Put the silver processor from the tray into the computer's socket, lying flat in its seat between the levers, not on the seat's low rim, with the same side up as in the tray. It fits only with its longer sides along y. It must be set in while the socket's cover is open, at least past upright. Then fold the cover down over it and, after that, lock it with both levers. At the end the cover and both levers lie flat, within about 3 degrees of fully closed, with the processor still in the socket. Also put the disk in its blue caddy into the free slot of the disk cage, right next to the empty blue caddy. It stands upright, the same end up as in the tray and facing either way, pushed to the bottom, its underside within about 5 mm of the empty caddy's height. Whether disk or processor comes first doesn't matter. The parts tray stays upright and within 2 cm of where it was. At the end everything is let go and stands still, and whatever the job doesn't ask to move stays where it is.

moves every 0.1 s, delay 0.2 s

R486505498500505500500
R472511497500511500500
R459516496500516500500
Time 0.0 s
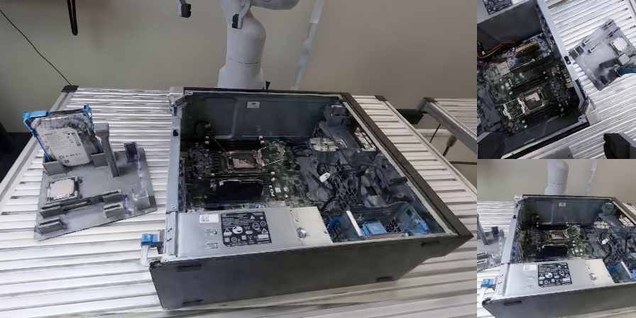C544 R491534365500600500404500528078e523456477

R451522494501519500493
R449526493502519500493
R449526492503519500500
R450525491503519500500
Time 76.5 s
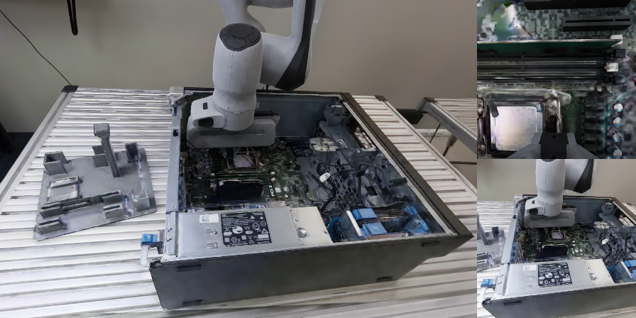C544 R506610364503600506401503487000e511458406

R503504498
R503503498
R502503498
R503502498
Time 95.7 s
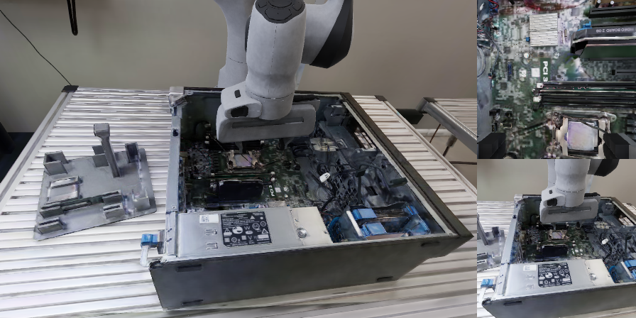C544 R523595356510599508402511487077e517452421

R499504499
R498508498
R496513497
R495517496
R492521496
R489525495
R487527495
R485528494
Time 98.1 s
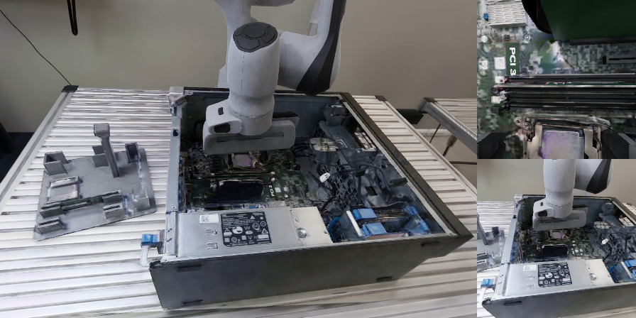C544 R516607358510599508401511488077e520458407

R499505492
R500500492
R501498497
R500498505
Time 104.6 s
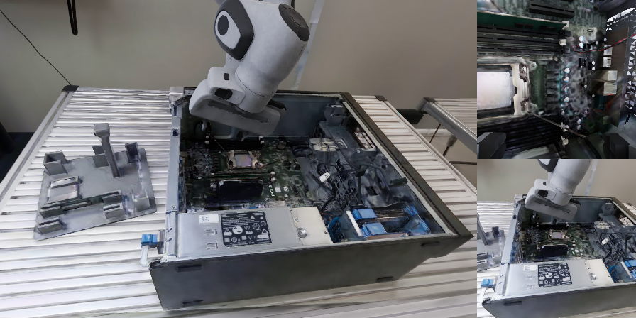C544 R500598371465593511407467486076e511451423

R497500509
R497500509
R497499508
R498499508
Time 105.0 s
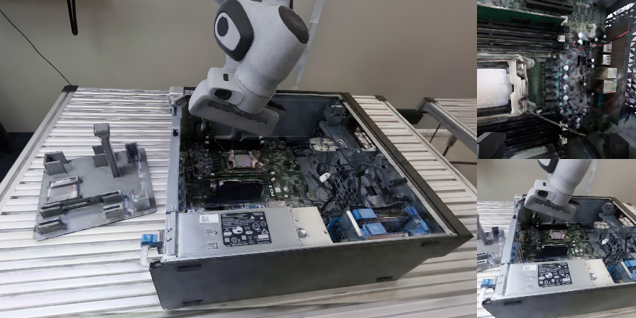C544 R499598371464593511407466486076e511451423

R498498506
R499498504
R500497501
R501497500
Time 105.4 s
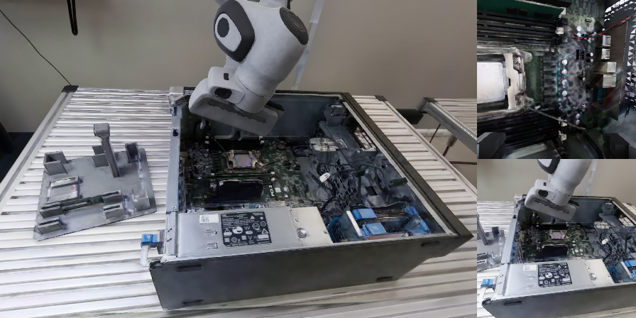C544 R498599373463592511408464487076e511451423

R501496499
R501496499
R501497500
R501498500
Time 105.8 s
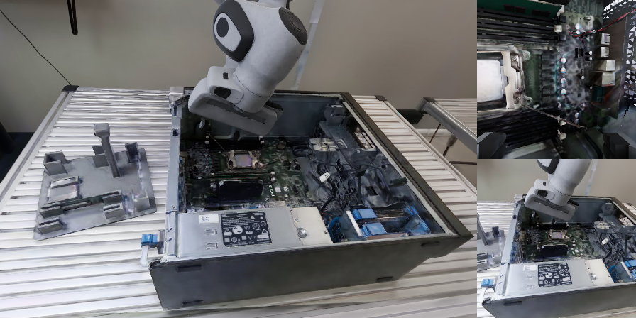C544 R498599373462592511408464488076e510451423

hold
hold
hold
hold
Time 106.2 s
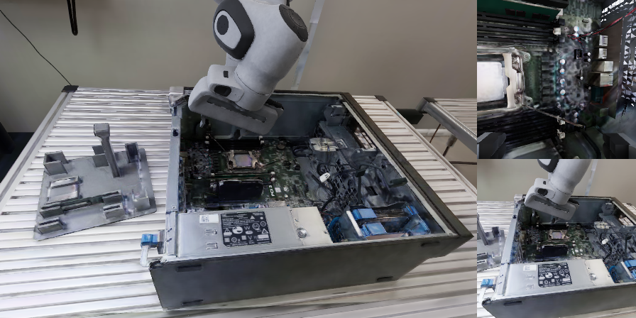C544 R499598373463592511407464488076e510451424

hold
R500505500
R501509500
R501513500
R501518499
R501522498
R500525498
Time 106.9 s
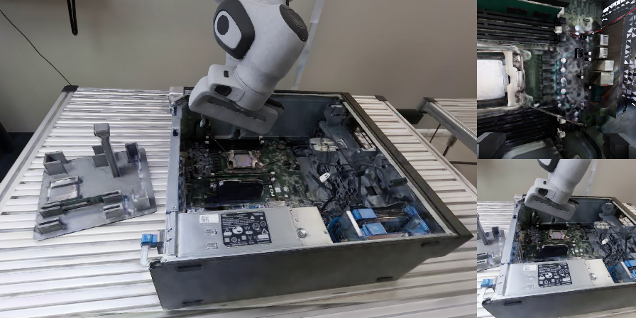C544 R499598374463592510408464487076e510451423

R499522497
R498517495
R498513493
R498510492
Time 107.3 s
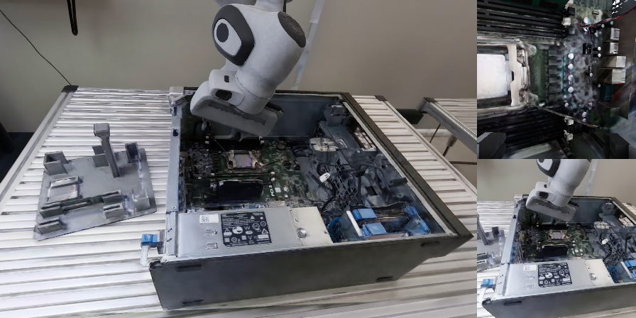C544 R499602375463592511407465487076e512452420

R501508492
R503507492
R505505494501500500500
R508503496501500499500
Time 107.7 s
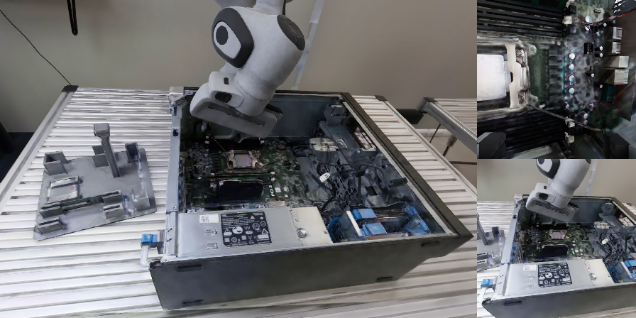C544 R499602375463592510407465488076e512453419

R511501498501500497500
R513499499502501496500
R516496500502501495500
R517494501502500494500
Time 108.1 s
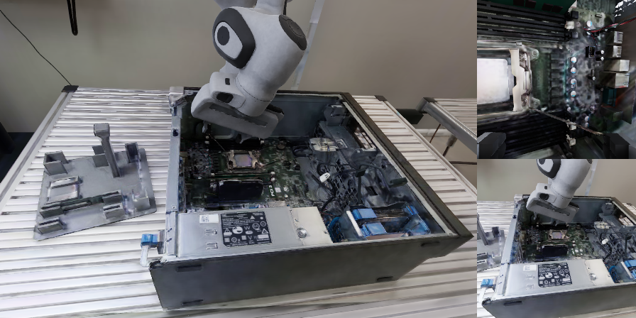C544 R500602374464593510407465487076e513453419

R521491502502500492500
R524489504502500491500
R528488507504500489490
R531488509506500487490
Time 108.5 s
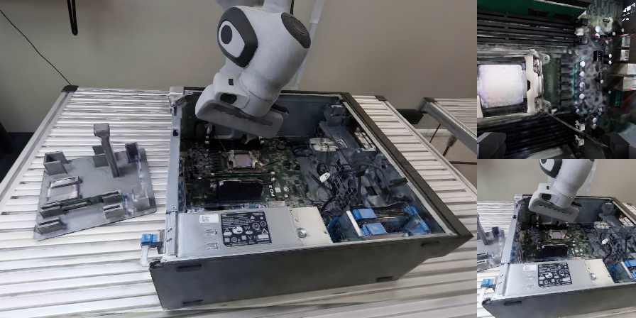C544 R504601373469594511405470487076e513452420

R533489510506500485479
R534491510506500484487
R531495510504500484460
R528499510504500485474
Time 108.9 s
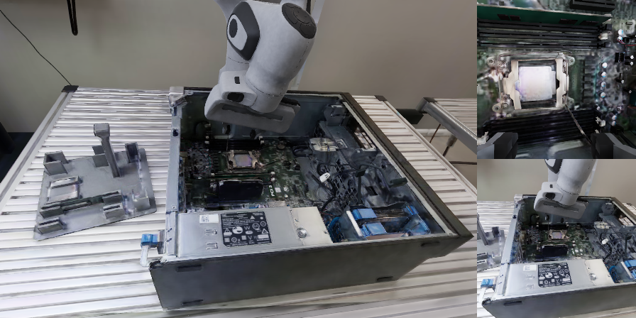C544 R513599374481597515402483487038e513451424

R519506509503499489467
R512512507501499493489
R508518505500500496500
R505523505
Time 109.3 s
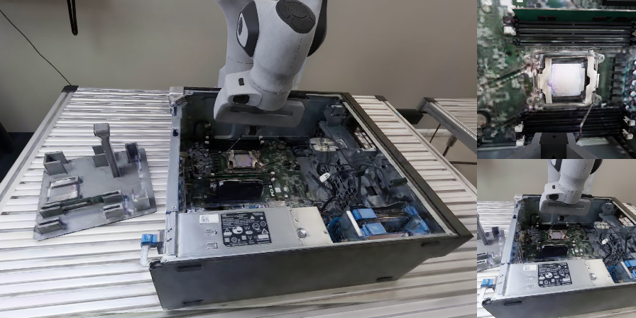C544 R519598375492598518401494486000e514451425

R503523504
R502523503
R502522503
R502520501
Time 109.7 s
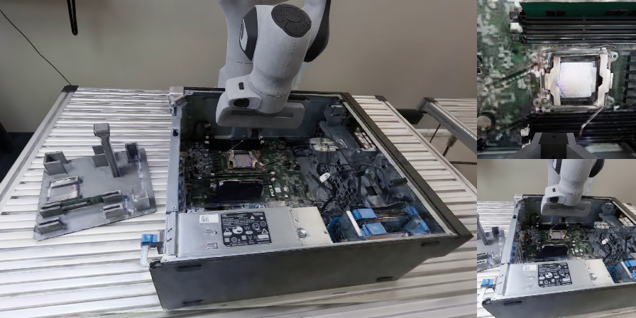C544 R520602376494598518401497487000e516452422

R502517500
R501516499
R500516498
R499517498
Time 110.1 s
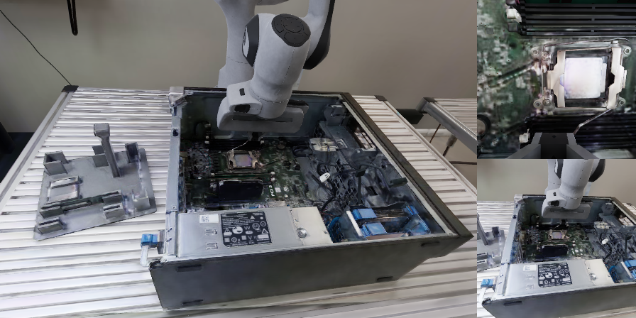C544 R521605377494598518401496487000e520453418

R498515497
R497513497
R496511497
R496509497
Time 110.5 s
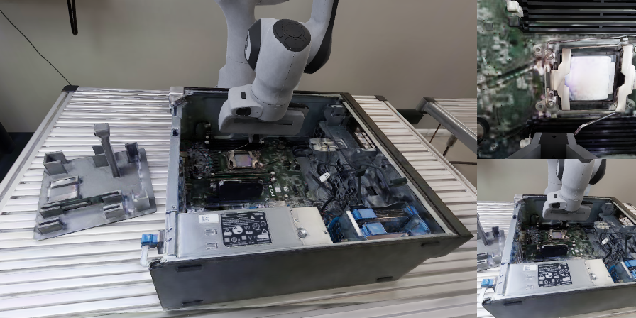C544 R522607378494598518401496487000e522454415

R496508497
R495506497
R494504497
R494502497
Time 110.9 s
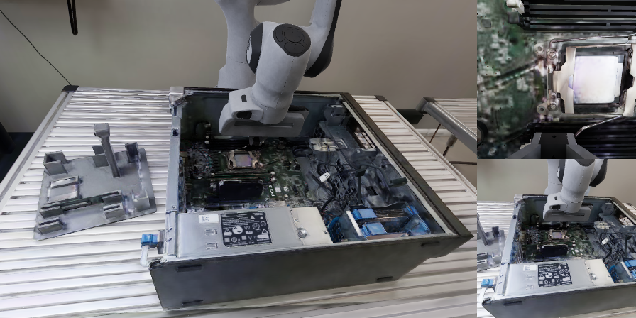C544 R522609378494598519401497486000e523455413

R494501497
R494500497
R494500497
R493502496
R492503496
R491504495
R489505495
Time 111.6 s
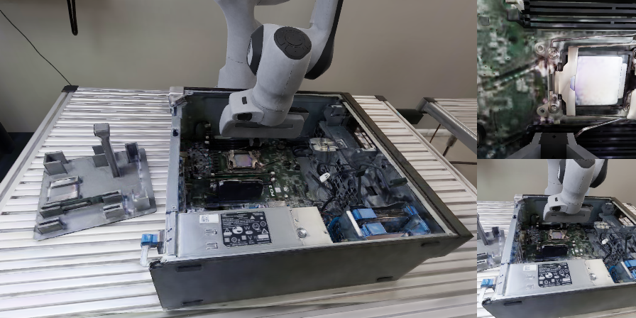C544 R522609378494598519401497486000e524456412

R489506495
R489506495
R494505497
R500503499
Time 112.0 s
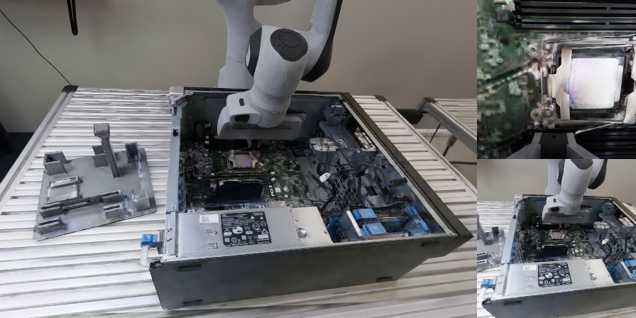C544 R519611377494598519401496487000e524457410

R504501499
R505501500
R505500500
R504501500
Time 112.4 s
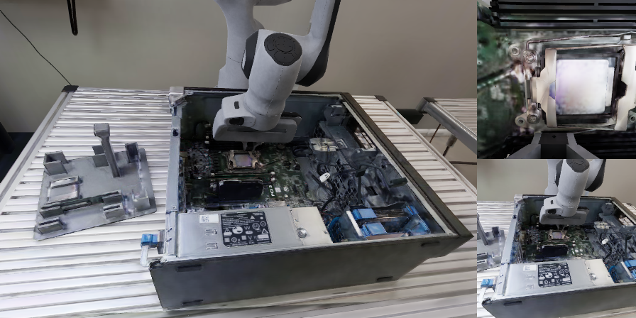C544 R519612376493598519401496487000e524458408

R503500500
R503500500
R503499500
R503499499
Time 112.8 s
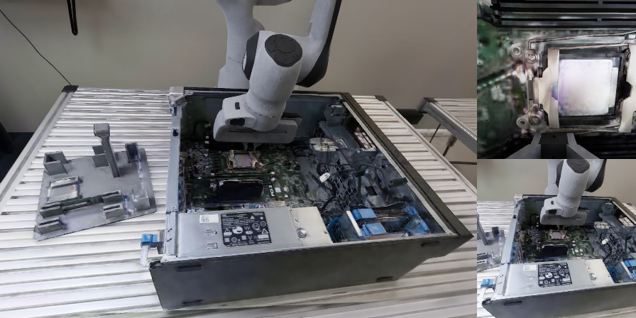C544 R519613376494598519401496487000e524458407

R503499499
R503499499
R503499500
R503499500
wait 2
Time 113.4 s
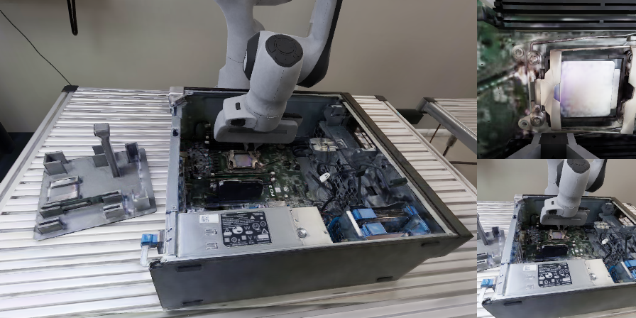C544 R519613376494598519401496487000e524458407

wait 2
R500493501
R500487502
R500478502
R501469501
R501457500500500499517
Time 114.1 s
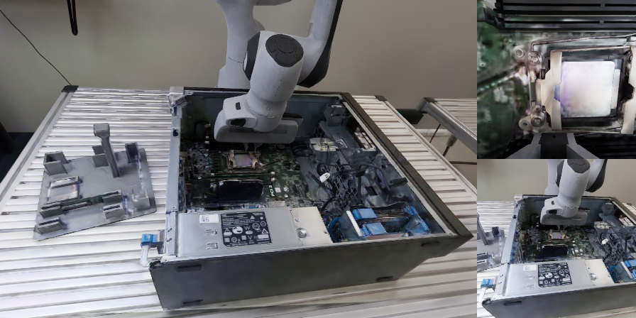C544 R519612376493598518401496487000e523457409

R501448499499501498517
R499440499497501496540
R496436499496501495529
R494435500496501495540
